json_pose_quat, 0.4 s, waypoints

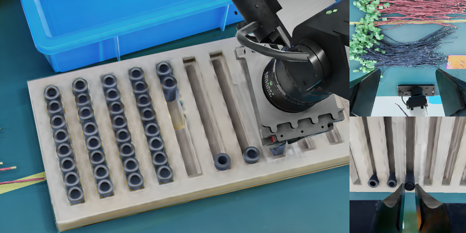R 296 -220 55, 36 -2 -93, -7 -100 -1, 16. L 276 344 317, 50 -1 -87, -1 -100 0, 87. Camera -57 18 821, 46 -16 -87, -32 -95 1
{"right": {"position": [0.296, -0.220, 0.055], "rotation": [0.004, 0.982, -0.037, 0.183], "gripper": 0.016}, "left": {"position": [0.276, 0.344, 0.317], "rotation": [0.003, 0.966, -0.004, 0.258], "gripper": 0.087}}

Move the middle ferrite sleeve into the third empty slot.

{"right": {"position": [0.297, -0.220, 0.043], "rotation": [0.008, 0.985, -0.036, 0.170], "gripper": 0.000}}
